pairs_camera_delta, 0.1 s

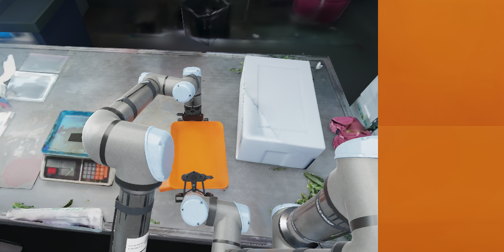R 23 279 923, 3 16 99, 100 -2 -3, 53. L 21 52 1076, 2 88 47, -100 1 3, 52. Camera 956, -3 -56 -83

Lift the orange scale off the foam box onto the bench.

R: position x=+0 y=+1 z=+8 rotation rx=+0.6 ry=+0.1 rz=+0.2 grip=-1 | L: position x=+0 y=+10 z=+5 rotation rx=-0.6 ry=+0.1 rz=+0.2 grip=+1
